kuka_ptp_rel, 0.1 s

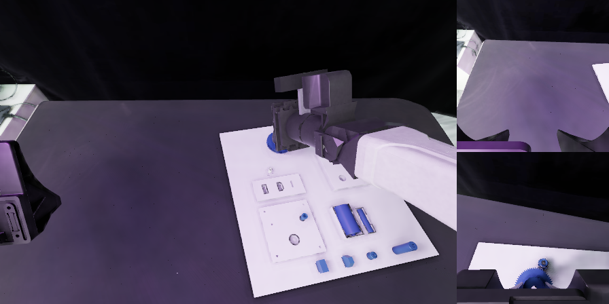R joints 11 117 84 -8 -1 0, 525 -151 61, 74 15 -66, 19 -98 -1, 30. L joints 1 71 71 -42 -1 1, 332 256 214, 74 2 -68, 1 -100 -2, 73. Camera 215 6 491, 55 -5 -84, -8 -100 1

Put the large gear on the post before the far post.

R: PTP_REL {A1 0.00, A2 0.06, A3 0.10, A4 -0.13, A5 0.02, A6 -0.02}
R: GRIP(0.0)
L: GRIP(73.9)
